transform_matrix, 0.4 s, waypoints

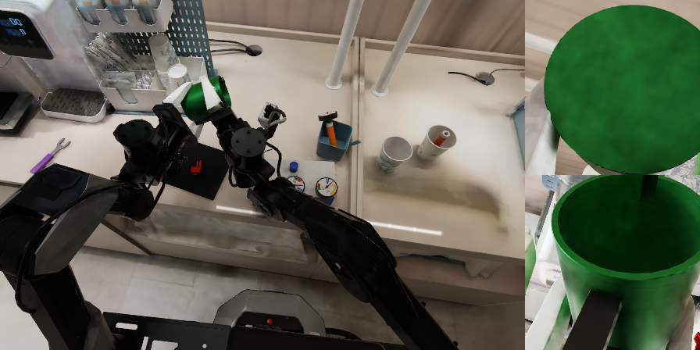R 499 169 261, 88 46 6, 19 -24 -95, 95. L 489 215 248, 96 -29 -6, 16 33 93, 70. Camera 69 30 762, 45 4 -89, 10 -100 0
right matrix: 0.428 0.189 0.884 0.499 -0.853 -0.238 0.464 0.169 0.298 -0.953 0.059 0.261; gripper: 0.095
left matrix: 0.248 0.159 0.956 0.489 0.897 0.334 -0.288 0.215 -0.365 0.929 -0.060 0.248; gripper: 0.070

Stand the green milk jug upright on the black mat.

right matrix: 0.432 0.194 0.880 0.504 -0.851 -0.234 0.470 0.171 0.297 -0.953 0.064 0.260; gripper: 0.039
left matrix: 0.249 0.159 0.955 0.488 0.897 0.334 -0.290 0.214 -0.365 0.929 -0.060 0.249; gripper: 0.029
